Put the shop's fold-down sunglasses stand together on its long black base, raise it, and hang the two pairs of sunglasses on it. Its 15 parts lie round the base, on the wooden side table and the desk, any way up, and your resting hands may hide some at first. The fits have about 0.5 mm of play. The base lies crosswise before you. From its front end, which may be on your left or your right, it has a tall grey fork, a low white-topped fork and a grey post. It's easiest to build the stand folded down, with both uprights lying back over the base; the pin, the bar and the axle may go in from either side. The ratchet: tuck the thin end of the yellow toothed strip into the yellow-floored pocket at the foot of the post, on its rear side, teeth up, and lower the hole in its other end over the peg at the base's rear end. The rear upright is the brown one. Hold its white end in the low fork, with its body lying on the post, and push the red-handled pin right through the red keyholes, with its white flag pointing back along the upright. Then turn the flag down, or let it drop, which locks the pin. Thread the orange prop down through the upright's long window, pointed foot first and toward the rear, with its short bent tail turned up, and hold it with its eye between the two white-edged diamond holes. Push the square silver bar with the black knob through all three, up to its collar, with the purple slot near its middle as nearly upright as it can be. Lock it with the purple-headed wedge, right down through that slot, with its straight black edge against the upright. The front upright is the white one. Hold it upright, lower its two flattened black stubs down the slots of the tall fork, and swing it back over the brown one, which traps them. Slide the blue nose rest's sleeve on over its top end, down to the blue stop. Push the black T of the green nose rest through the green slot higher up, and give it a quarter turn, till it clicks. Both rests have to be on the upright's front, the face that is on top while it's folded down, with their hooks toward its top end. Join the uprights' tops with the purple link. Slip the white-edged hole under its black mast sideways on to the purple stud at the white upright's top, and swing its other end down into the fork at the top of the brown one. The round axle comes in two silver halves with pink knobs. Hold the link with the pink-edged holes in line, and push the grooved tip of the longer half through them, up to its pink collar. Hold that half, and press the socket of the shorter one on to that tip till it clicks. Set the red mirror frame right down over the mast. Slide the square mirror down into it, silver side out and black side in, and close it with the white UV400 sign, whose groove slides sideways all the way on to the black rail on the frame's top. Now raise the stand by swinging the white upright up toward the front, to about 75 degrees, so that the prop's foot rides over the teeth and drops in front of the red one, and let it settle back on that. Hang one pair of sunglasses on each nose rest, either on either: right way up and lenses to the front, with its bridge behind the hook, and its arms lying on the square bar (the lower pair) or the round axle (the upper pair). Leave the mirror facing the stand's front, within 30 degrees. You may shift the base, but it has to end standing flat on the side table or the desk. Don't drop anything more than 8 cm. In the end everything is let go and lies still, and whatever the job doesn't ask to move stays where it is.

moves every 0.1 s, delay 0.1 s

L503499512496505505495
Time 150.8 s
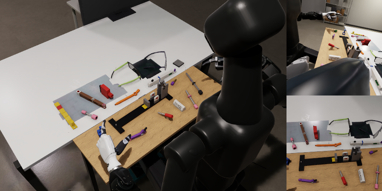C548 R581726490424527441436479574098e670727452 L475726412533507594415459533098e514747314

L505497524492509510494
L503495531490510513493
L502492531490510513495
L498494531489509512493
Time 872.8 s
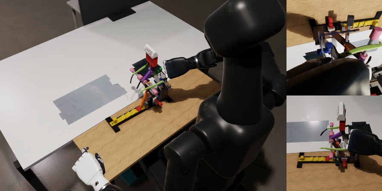C548 R523713474461587530419483443013e619679498 L453725384487548587428435525032e524754324

R515479500e517501499
R525486504
R533493515
R535494520
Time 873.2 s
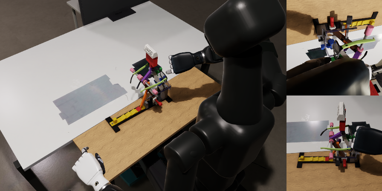C548 R530706475459586529420482443013e627676497 L453725384487548587428435525032e524754324

R533497521
R532498523
R532499526
R530499527
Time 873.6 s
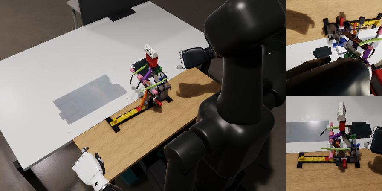C548 R542705481458586529421482441013e643673493 L453725384487548587428435525032e524754324

R528501531500503499506
R527502532500502499506
R525503532500503499500
R525503532501503500512
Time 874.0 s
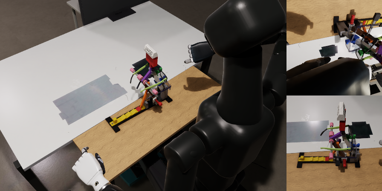C548 R551705492459587528420481442016e654669488 L453725384487548587428435525032e524754324

R524503532501502500512
R522504530500503499507
R515503521
R511502515501501499513
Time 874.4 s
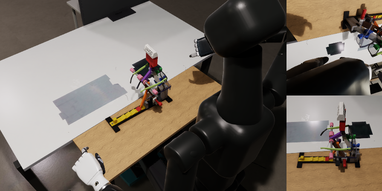C548 R559706502459586529420481443027e660667484 L453725384487548587428435525032e524754324

R511502514501500499513e504490496
R511502515500501500507e503489496
R509498514
R506496512
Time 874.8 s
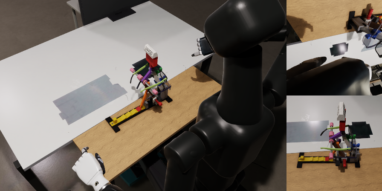C548 R562707506459587529420481443033e662665483 L453725384487548587428435525032e524754324

R505499509
R505500508
R505501508
R506501508e500491499
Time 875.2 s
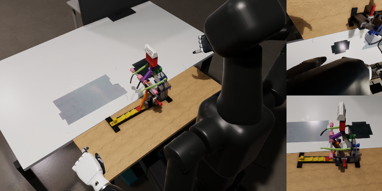C548 R563707509459586529420481443033e662664483 L453725384487548587428435525032e524754324

R505501506e499489499
R502496505
R499493504
R499496502
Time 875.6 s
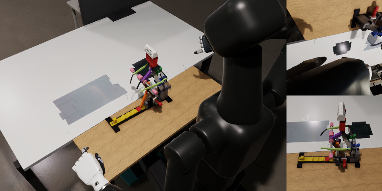C548 R565708510460587528420481443033e662662482 L453725384487548587428435525032e524754324

R500498502
hold
hold
hold
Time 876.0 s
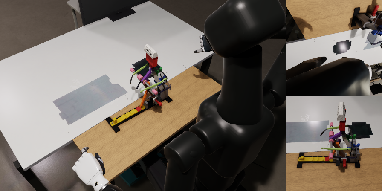C548 R565707510460587529420482443033e662662482 L453725384487548587428435525032e524754324

hold
hold
hold
hold
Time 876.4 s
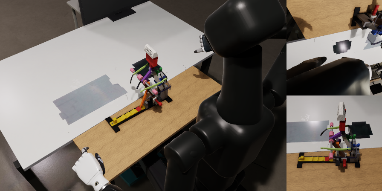C548 R565707510460587529420482443033e662662482 L453725384487548587428435525032e524754324

hold
hold
hold
hold
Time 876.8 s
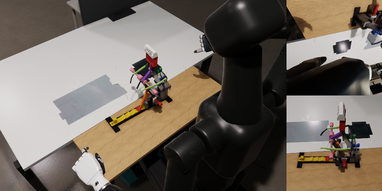C548 R565707510460587529420482443034e662662482 L453725384487548587428435525032e524754324

hold
hold
hold
hold
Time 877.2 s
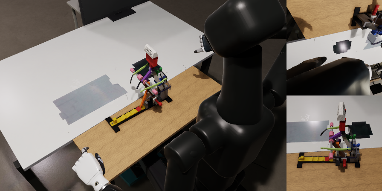C548 R565707510460587529420482443034e662662482 L453725384487548587428435525032e524754324

done
